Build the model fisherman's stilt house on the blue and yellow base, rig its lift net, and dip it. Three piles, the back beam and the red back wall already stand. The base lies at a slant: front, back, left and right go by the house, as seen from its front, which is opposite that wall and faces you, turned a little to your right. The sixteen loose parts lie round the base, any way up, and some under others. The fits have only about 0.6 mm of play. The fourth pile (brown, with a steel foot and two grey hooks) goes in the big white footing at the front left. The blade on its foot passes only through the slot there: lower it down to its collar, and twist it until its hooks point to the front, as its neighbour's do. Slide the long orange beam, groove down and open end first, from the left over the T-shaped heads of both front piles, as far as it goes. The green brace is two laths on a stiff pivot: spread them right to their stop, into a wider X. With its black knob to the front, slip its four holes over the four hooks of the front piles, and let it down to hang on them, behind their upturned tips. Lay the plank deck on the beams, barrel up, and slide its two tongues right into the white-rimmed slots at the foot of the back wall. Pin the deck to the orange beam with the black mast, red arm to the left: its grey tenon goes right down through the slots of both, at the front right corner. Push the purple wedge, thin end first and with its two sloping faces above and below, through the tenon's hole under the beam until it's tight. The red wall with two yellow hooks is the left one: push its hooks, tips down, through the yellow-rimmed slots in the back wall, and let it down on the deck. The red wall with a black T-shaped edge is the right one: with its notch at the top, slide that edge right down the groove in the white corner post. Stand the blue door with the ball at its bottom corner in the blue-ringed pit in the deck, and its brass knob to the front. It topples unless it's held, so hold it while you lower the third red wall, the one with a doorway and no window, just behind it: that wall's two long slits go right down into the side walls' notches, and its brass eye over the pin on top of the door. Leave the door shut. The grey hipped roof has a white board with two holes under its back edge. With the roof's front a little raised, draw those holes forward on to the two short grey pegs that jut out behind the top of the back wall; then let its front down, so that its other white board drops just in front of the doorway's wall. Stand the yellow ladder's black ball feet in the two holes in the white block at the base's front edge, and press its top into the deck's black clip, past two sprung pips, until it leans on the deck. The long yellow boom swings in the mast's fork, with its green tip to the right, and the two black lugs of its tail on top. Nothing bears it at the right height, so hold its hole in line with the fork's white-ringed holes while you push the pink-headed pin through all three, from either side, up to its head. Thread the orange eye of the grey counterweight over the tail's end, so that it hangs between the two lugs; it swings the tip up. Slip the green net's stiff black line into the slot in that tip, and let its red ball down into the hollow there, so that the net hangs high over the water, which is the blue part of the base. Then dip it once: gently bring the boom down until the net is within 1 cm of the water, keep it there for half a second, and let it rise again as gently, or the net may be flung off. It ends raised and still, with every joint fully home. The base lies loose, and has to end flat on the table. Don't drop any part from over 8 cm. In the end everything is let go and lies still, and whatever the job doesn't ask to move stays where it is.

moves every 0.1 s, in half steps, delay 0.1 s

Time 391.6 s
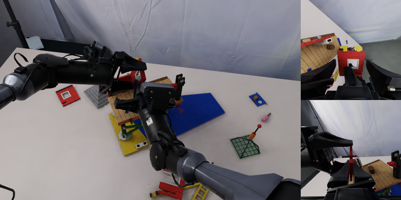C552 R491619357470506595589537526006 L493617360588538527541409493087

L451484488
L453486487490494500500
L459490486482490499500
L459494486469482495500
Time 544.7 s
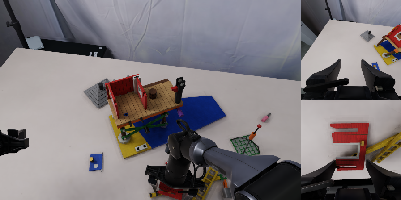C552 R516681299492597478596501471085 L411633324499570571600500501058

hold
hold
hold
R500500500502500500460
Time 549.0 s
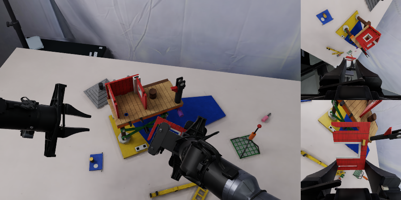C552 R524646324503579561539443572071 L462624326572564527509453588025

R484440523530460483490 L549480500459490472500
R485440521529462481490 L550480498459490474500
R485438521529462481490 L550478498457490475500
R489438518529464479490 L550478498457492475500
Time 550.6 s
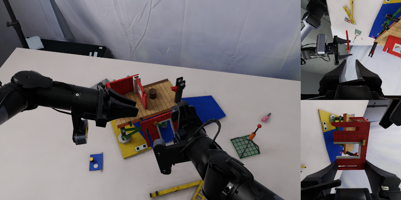C552 R518625329482552583472416546071 L493613327594535503481543588025

R501482506 L535498502489500494500
R501484506 L531502501493500497500
R499488504 L527502502495500497500
R500492502 L525502502
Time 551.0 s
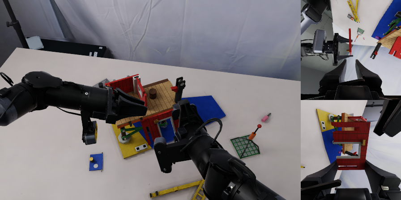C552 R519624329482551584473415546071 L497612327594533503481549585025

L525502502495502497500
L525502502
L520500501
L514500502
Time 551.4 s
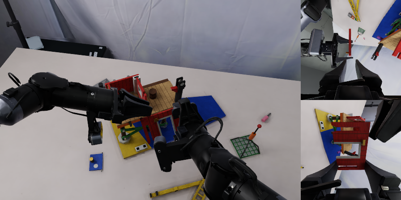C552 R519623329482550584473415545071 L501613328595532502481550585025

L510500500
L508500501
L508498499
L508498499
L506498499
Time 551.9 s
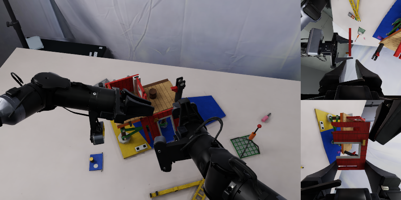C552 R519623329482550584473415545071 L502613328595532502481550584025

hold
hold
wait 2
L513504496
L523508494498500498500
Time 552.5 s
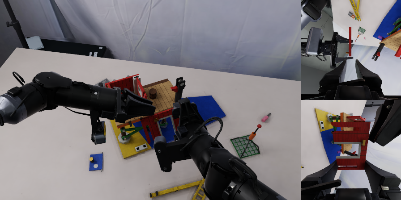C552 R519623329482550584473415545071 L502613328595531502482551584025

L528510495
L518508501
L515508504
L515506506
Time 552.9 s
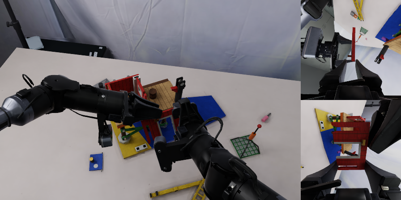C552 R519623329482550584473415545071 L506614326595531500483553583025

L515506506
L515506506
L515506506
L515506506
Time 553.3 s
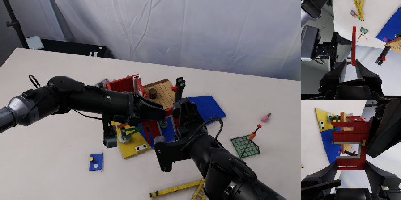C552 R519623329482550584473415545071 L509615326595531500483553583025

L509504505
L503502506
L501502504
L499502504
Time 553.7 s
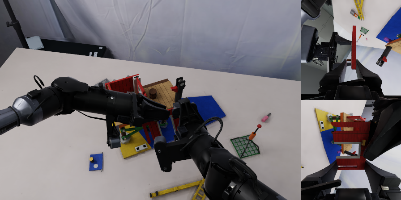C552 R519623329482550584473415545071 L511616327595531500482553583025

L499502504
L499502504
hold
hold
hold
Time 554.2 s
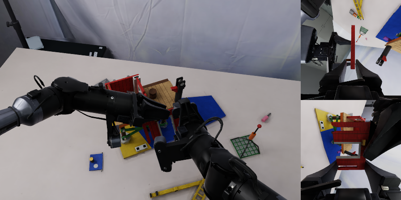C552 R519623329482550584473415545071 L511616327595531501482552584025

L500500500502498500475
L500500500500498500475
L500500500500500500489
hold
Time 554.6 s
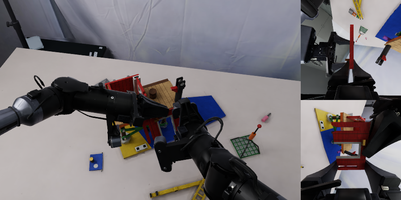C552 R519623329482550584473415545071 L511616327595531502482551584005

hold
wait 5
R498500500500500502518
R498500498500500502518
R498498498500500502514
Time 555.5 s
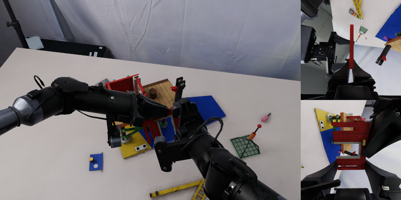C552 R519623329482550584473415545079 L511616327595531502482551584005

R496498499
R498492488 L495500507502498502496
R501490482 L490498514507498503496
R503490479 L487498518509498505496
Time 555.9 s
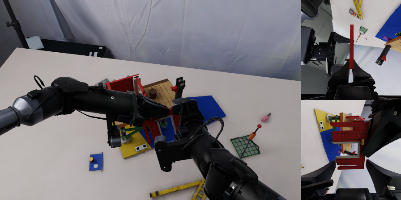C552 R519622329482550585475414545087 L511616327595531502482551584006

R505494479 L487496518509498505496
R505498479 L487492520509496505496
R505500479 L489490522509496503496
R505504479 L487490522509496503496
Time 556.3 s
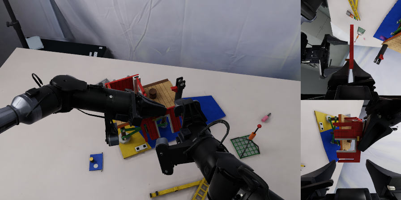C552 R519619326481549585476414544087 L509617329594534503480548586006

R503506483497498494500 L489490520509496503496
R504510487495498495500 L492492515506498501496
R503510491 L494492511
R501510494 L496490511
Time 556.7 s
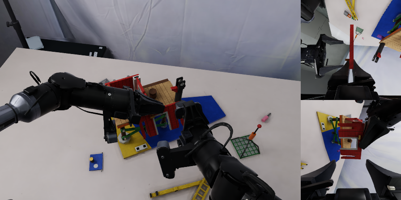C552 R520618324481550585475414545087 L508616331594535504479546587006

R499508496 L497490509
R500506498 L497492509
R502506498 L497494505
R500506498 L498496502
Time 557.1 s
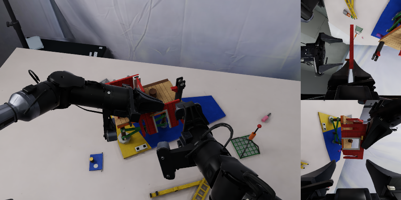C552 R520619324481550584474415545087 L508615332594534505479545587006

R500504498
R500504498
R500504498
R500504498
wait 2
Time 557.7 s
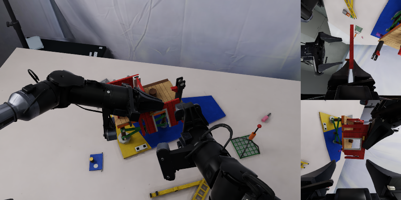C552 R520619323482551584473415545087 L508615332594534506479544587006

hold
hold
R500510490494504503460 L484494523513496508496
R499520482489506506460 L467488548525494514496
R492546477480510511463 L452484567534492521496
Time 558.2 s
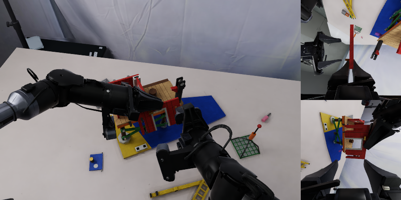C552 R520620323482552584474416547064 L506615334593536507478541588006

R486566476470512517482 L445482574536490522496
R487554484476510514494 L460488553525492516496
R482558487474512514500 L458490552525490516496
R474562488472514515500 L453488557525488518496
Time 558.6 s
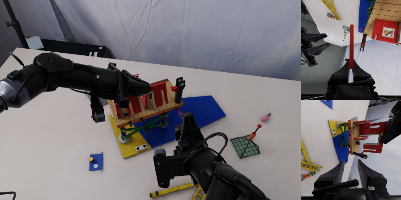C552 R518628319482561578483420558037 L499612344589543517471523593006

R478552489476512512500 L460490549523490516496
R472554488472516517500 L459490545523490516496
R465556487471518519500 L457492546523490516496
R451560488467522524500 L465510536516492512496
